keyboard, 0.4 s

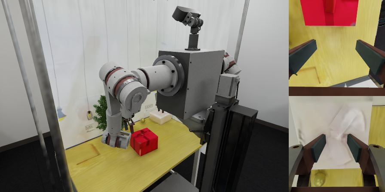R 165 673 1408, 14 98 13, 67 0 -74, 45. L -102 597 919, 15 98 -16, 53 -21 -82, 77. Camera 771, 0 34 94, 100 0 0

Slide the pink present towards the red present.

R> d1 f1 s20 x1
